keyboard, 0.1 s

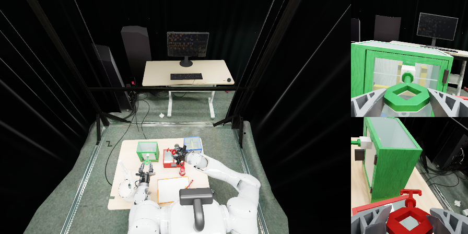R -24 1049 513, -68 51 52, 43 -30 85, 42. L -235 1108 455, 2 1 100, 99 -13 -1, 42. Camera 1274, -1 77 64, 100 1 0

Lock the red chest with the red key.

R> a2 r2 s6 i2 e1 j3 x42 L> d5 s3 q4 x42
